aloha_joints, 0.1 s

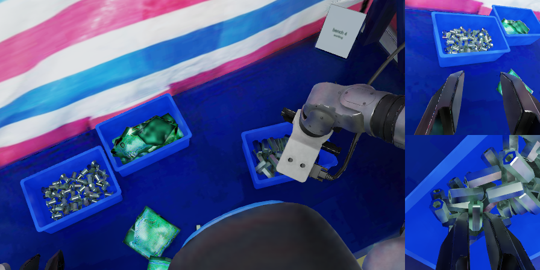R joints -65 -67 81 10 -10 -14 56, 254 -222 34, -1 1 -100, 75 66 0, 12. L joints 22 42 43 -37 -65 57 -17, 215 220 128, 77 -40 -50, -24 -91 35, 34. Camera 57 49 768, 36 -15 -92, -38 -92 0
[0.385, 0.733, 0.743, -0.647, -1.142, 0.991, -0.288, 0.41, -1.129, -1.176, 1.406, 0.181, -0.169, -0.251, 0.970, 0.15]

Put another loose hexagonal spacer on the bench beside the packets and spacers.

[0.385, 0.733, 0.743, -0.647, -1.142, 0.991, -0.288, 0.42, -1.163, -1.234, 1.388, 0.097, -0.136, -0.232, 1.025, 0.00]
